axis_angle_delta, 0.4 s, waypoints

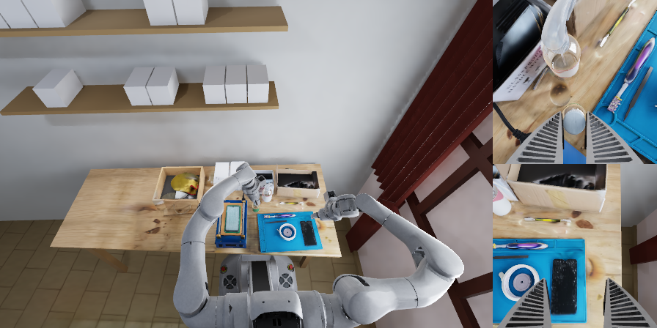R 471 -323 191, 34 2 -94, 5 -100 0, 82. L 624 12 98, 13 -18 -97, -81 -58 0, 32. Camera -95 68 1306, 64 0 -76, -1 -100 -1

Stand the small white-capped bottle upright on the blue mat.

right position: -0.1 0.0 0.0; rotation: -0.32 0.59 0.74 0.2; gripper: 8.4
left position: -2.4 -1.1 4.3; rotation: 0.20 0.11 -0.97 0.5; gripper: 2.7
